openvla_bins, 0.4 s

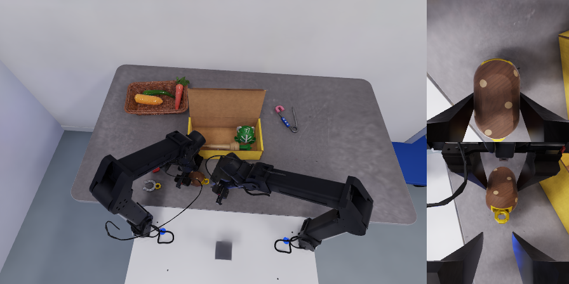R 7 153 903, -55 23 80, 38 -78 49, 38. L -82 136 959, 12 56 82, 41 -78 48, 56. Camera 957, 2 -50 -86

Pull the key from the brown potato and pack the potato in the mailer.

128 128 128 128 128 129 113 128 128 128 128 128 128 45
